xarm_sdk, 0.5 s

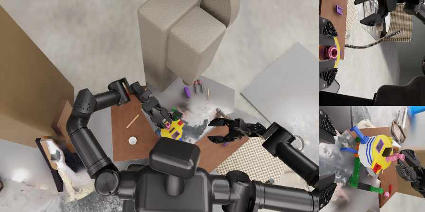R 280 -199 181, 6 82 -57, 100 -8 0, 55. L 297 23 214, -66 -71 -24, -73 68 0, 24. Camera 20 58 1302, 32 1 -95, 6 -100 1
right.set_servo_cartesian([280.4, -199.2, 181.2, -179.7, -55.2, 85.2])
right.set_gripper_position(562)
left.set_servo_cartesian([296.9, 23.1, 213.6, -179.6, -75.9, -133.5])
left.set_gripper_position(245)

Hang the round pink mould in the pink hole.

right.set_servo_cartesian([280.7, -199.4, 181.3, -179.8, -55.2, 85.3])
right.set_gripper_position(565)
left.set_servo_cartesian([296.4, 23.1, 199.6, -180.9, -75.8, -132.3])
left.set_gripper_position(0)
